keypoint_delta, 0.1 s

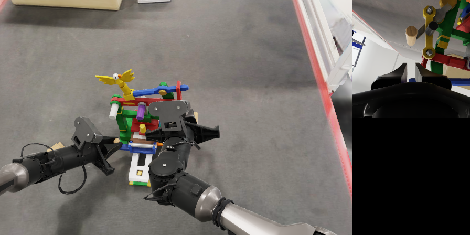R 27 569 389, 20 46 87, -95 30 7, 13. L -170 717 394, 66 50 56, -64 -1 77, 16. Camera 795, 0 83 56, 100 0 0

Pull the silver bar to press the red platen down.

R500500500496501500504499500 L500491515508498493488498517
